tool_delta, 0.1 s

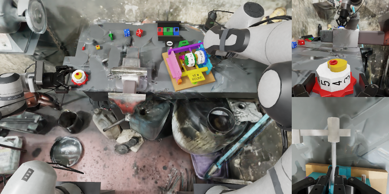R 339 837 590, -3 98 20, 26 20 -94, 8. L -334 903 485, 98 12 14, 14 -2 -99, 84. Camera 922, 1 92 39, 100 -1 0

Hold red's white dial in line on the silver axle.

R500500500500500500492 L509494500501502502499
